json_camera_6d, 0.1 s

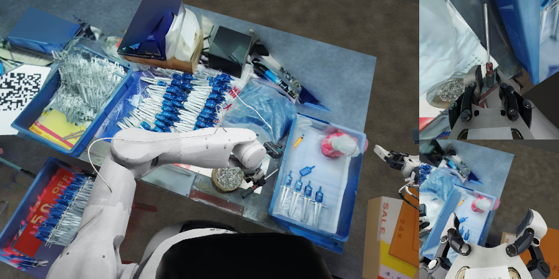R 537 20 774, 1 -57 82, 100 2 0, 126. L 169 152 972, 28 53 80, 57 58 -58, 28. Camera 1001, 0 -34 -94
{"right": {"position": [0.537, 0.020, 0.774], "rotation": [0.011, -0.820, -0.572, 1.000, 0.016, -0.004], "gripper": 0.126}, "left": {"position": [0.169, 0.152, 0.972], "rotation": [0.775, -0.618, 0.135, 0.567, 0.584, -0.580], "gripper": 0.028}}

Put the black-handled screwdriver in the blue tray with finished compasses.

{"right": {"position": [0.537, 0.020, 0.774], "rotation": [0.011, -0.820, -0.572, 1.000, 0.016, -0.005], "gripper": 0.126}, "left": {"position": [0.172, 0.156, 0.977], "rotation": [0.775, -0.617, 0.135, 0.567, 0.585, -0.579], "gripper": 0.027}}
